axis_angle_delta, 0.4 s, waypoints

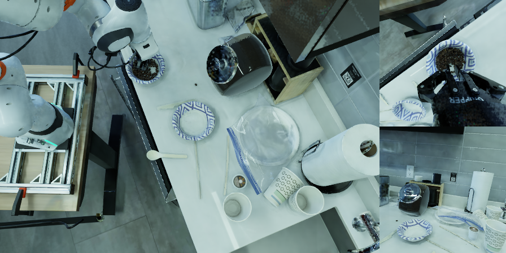R 350 234 46, 0 0 -100, 21 98 0, 22. Camera 533 -333 1071, -1 30 -95, 100 2 0

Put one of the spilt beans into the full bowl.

position: 11.6 -4.5 3.2; rotation: 0.05 -0.49 0.87 24.6; gripper: 2.2
